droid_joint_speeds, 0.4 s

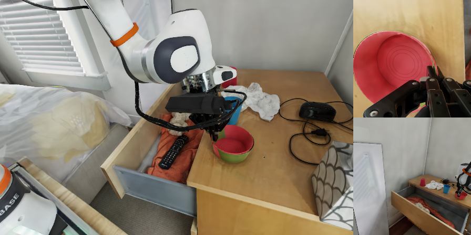R joints -3 20 -26 -138 -11 163 -18, 443 -278 42, 0 -23 -97, -2 97 -23, 5. Camera 59 -421 423, 65 47 -59, 53 -85 -9

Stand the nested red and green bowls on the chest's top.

[0.01, -0.04, 0.00, 0.00, 0.00, -0.07, 0.00, 0.97]
